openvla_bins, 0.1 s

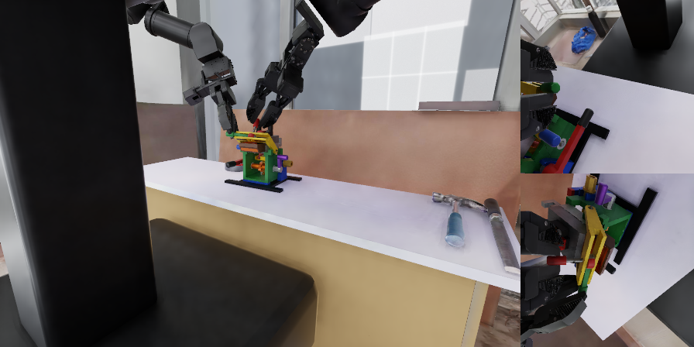R -7 -148 756, -43 62 66, -90 -36 -25, 13. L -86 -122 774, 21 88 -42, 30 35 89, 15. Camera 231, 0 -97 -25

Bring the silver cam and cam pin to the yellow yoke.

128 128 127 130 131 129 0 128 128 128 128 128 128 0
